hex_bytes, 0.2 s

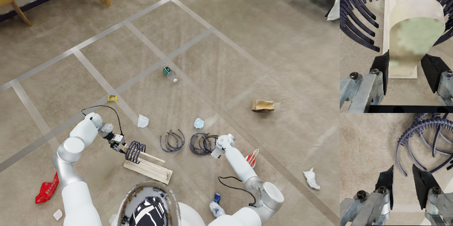R 364 1410 453, 12 96 24, -74 -7 67, 23. L -248 1347 407, 55 76 -35, -37 -16 -92, 38. Camera 1510, 2 89 45, 100 -2 0

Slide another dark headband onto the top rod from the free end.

7CF7D782982E7E27BEC22800800800800800800FFF
